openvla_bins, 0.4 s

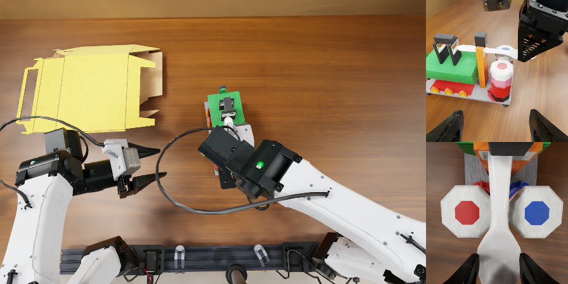R 58 62 662, -4 5 100, 99 -14 5, 33. L -121 46 610, 91 -17 38, 30 90 -30, 52. Camera 791, 0 -31 -95

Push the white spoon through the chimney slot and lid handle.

126 113 133 128 128 128 54 128 128 128 128 128 128 137
